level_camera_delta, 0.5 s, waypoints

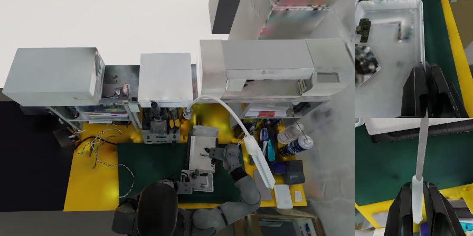R 251 986 192, 10 99 -4, 26 1 97, 10. L 82 1043 63, 79 61 -6, -7 -1 -100, 2. Camera 1097, 1 92 39, 100 -1 0

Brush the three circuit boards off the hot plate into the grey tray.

R541507543505508497490 L500500500500500500498
